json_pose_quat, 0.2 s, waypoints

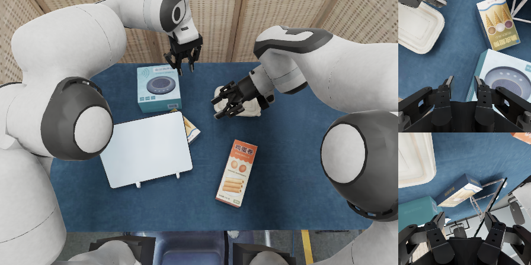R 520 -56 132, -31 77 -56, -94 -15 32, 66. L 668 65 150, -21 -10 -97, -48 87 2, 34. Camera 137 -19 826, 38 2 -92, 6 -100 0
{"right": {"position": [0.520, -0.056, 0.132], "rotation": [0.181, -0.621, 0.627, 0.435], "gripper": 0.066}, "left": {"position": [0.668, 0.065, 0.150], "rotation": [0.115, 0.249, -0.961, 0.021], "gripper": 0.034}}

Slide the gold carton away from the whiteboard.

{"right": {"position": [0.500, -0.021, 0.114], "rotation": [0.206, -0.715, 0.563, 0.360]}, "left": {"position": [0.657, 0.056, 0.162], "rotation": [0.135, 0.228, -0.964, 0.030]}}
